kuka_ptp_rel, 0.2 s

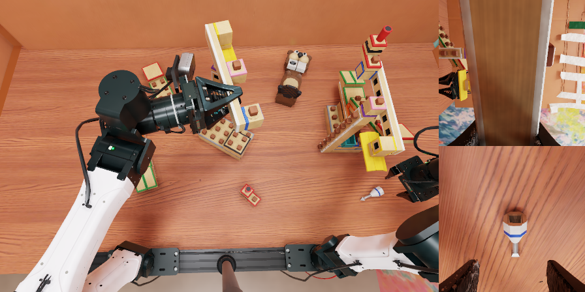R joints -50 98 70 -67 -2 17, 184 -462 92, -3 8 -100, -93 -38 -1, 46. L joints -18 73 64 9 59 -90, 296 2 400, 23 -97 0, 0 0 100, 31. Camera 60 34 796, 34 -1 -94, -3 -100 0

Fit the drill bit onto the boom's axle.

R: PTP_REL {A1 0.03, A2 -0.11, A3 -0.32, A4 0.15, A5 0.20, A6 -0.06}
R: GRIP(46.4)
L: GRIP(0.0)
